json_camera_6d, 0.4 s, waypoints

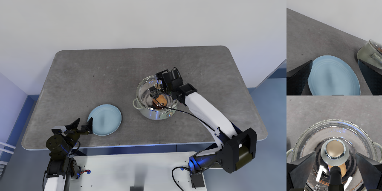R 87 -40 806, -27 -11 96, 91 -36 21, 75. L -296 124 788, 29 -68 67, 87 -11 -48, 88. Camera 867, -1 -52 -85
{"right": {"position": [0.087, -0.040, 0.806], "rotation": [-0.324, -0.925, -0.198, 0.907, -0.364, 0.213], "gripper": 0.075}, "left": {"position": [-0.296, 0.124, 0.788], "rotation": [-0.397, -0.725, -0.563, 0.872, -0.106, -0.477], "gripper": 0.088}}

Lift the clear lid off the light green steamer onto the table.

{"right": {"position": [0.079, -0.041, 0.833], "rotation": [-0.318, -0.924, -0.213, 0.908, -0.362, 0.213], "gripper": 0.075}, "left": {"position": [-0.296, 0.124, 0.788], "rotation": [-0.396, -0.725, -0.563, 0.872, -0.106, -0.477], "gripper": 0.088}}
